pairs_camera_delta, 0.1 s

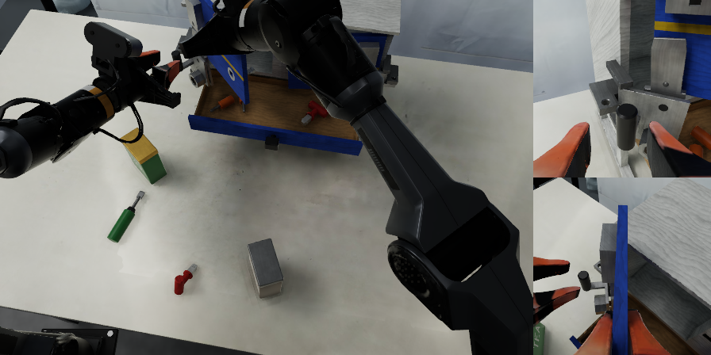R -63 -214 569, -43 -28 86, 85 -45 27, 8. L -175 -195 675, 48 -56 67, 86 46 -22, 37. Camera 704, 1 -47 -88

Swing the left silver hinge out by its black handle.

R: position x=-4 y=+5 z=-1 rotation rx=-0.6 ry=+0.2 rz=-1.7 grip=-8 | L: position x=+3 y=-10 z=+3 rotation rx=+0.4 ry=+0.3 rz=-0.4 grip=+1
